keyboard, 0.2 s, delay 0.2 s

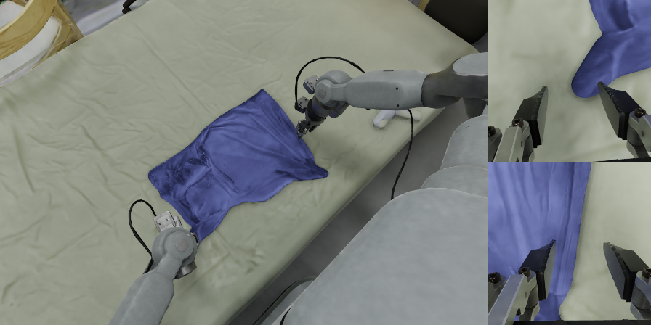R 210 1042 593, -6 99 8, 82 0 57, 46. L -180 1042 209, -9 98 19, 90 0 44, 46. Camera 1093, 0 91 42, 100 0 0

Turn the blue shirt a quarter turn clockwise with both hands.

R> d1 f1 s1 x1 L> x1
